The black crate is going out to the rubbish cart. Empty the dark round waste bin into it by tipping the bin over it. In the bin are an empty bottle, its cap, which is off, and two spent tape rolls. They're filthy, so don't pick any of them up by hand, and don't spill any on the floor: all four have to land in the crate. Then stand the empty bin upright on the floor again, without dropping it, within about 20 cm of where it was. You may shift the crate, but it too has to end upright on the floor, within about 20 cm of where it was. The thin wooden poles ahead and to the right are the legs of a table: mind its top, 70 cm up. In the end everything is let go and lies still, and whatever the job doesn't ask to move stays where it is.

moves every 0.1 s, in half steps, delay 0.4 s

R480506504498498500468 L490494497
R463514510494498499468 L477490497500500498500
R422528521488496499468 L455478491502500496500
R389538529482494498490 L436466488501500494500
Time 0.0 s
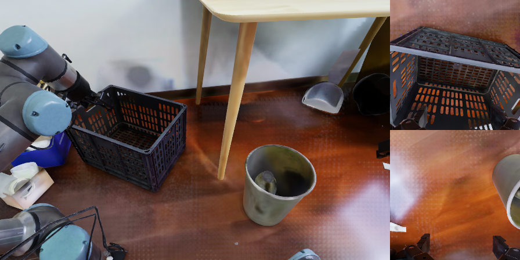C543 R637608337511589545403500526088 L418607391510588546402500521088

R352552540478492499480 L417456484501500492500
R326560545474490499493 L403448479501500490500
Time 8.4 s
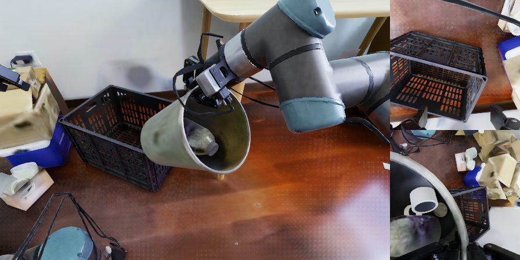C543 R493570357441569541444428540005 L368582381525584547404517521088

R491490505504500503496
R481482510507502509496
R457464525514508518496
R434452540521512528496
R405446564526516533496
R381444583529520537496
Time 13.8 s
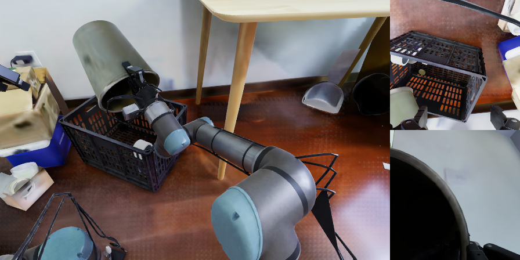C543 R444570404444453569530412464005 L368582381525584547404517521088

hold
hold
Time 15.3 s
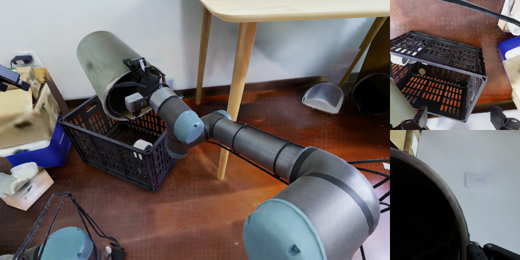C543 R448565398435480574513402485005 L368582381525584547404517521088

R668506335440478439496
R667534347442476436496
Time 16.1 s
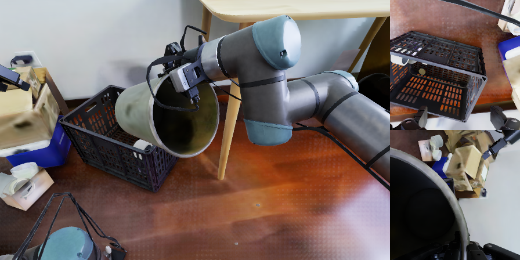C543 R481564366434551555460414532005 L368582381525584547404517521088

R650692456465464444496
R645702468469462441495
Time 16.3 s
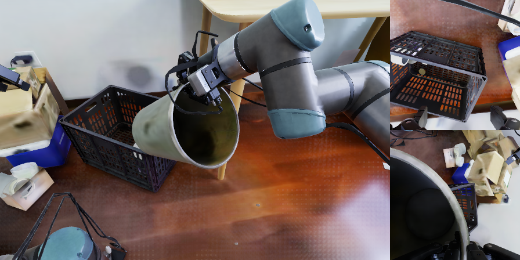C543 R491570360439565545447424537005 L368582381525584547404517521088

R640708477471462441495
R634714488475460439495
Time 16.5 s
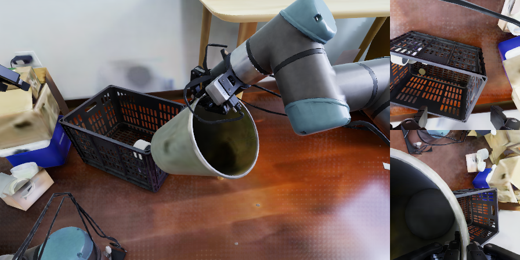C543 R500579355445576535435435539005 L368582381525584547404517521088

R631718496476460436496
R619716504478460434495
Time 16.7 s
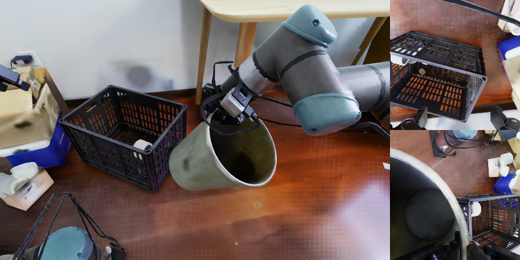C543 R509591353452584526425446538005 L368582381525584547404517521088

R612716511482460434495
R594704513484462437495
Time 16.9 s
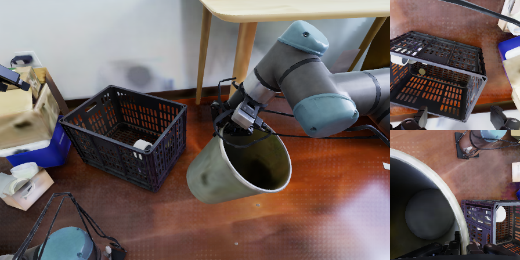C543 R518603352462591517416458534005 L368582381525584547404517521088

R580692515487464441495
R562664513491470455495
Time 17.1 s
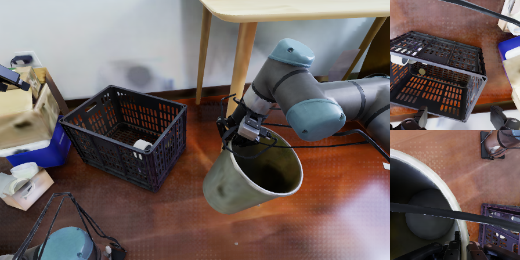C543 R526616352473596510409471529005 L368582381525584547404517521088

R550638510494478464495
R535608508495486478496
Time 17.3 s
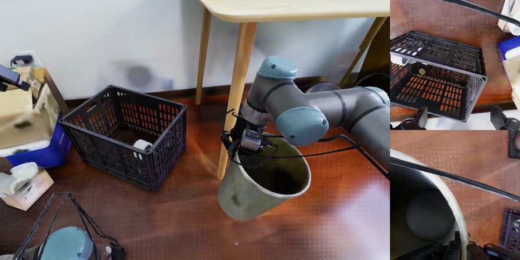C543 R533629352486599505404485522005 L368582381525584547404517521088

R525584507498492486495
R517560504499496492495
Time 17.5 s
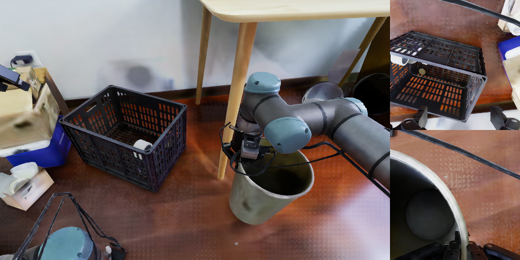C543 R538640353498600501401498515005 L368582381525584547404517521088

R512544503
R508528501
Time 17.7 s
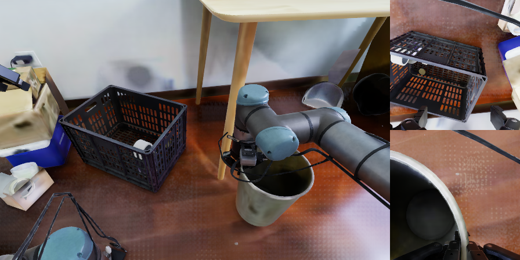C543 R541649354506600500401506509005 L368582381525584547404517521088

R506518499
R504510500
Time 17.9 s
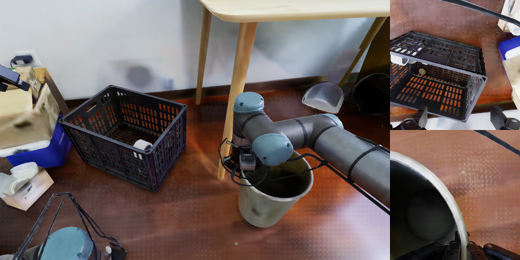C543 R542654355509600500401509508005 L368582381525584547404517521088

R504508498
R502506498
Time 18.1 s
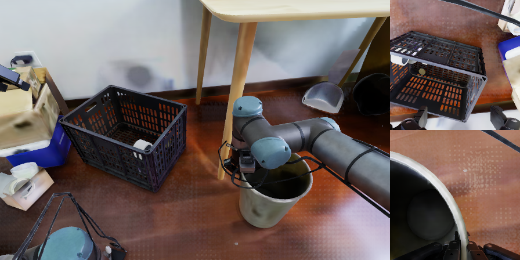C543 R543657355510599500401510507005 L368582381525584547404517521088

R502504498
hold
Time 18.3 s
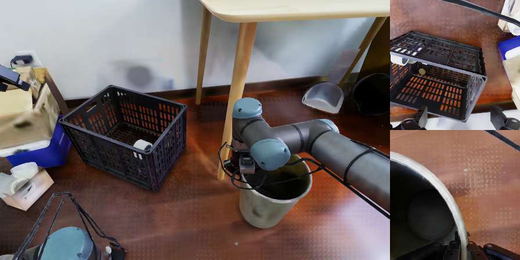C543 R543658355510599500401510507005 L368582381525584547404517521088

hold
hold
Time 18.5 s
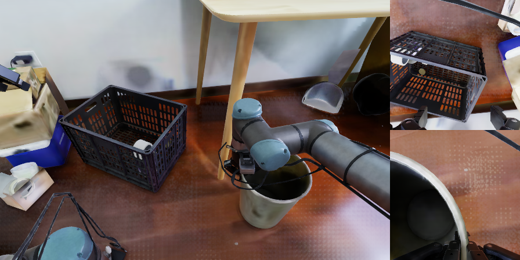C543 R543658355510599500401510507005 L368582381525584547404517521088

hold
R500498500500500500540
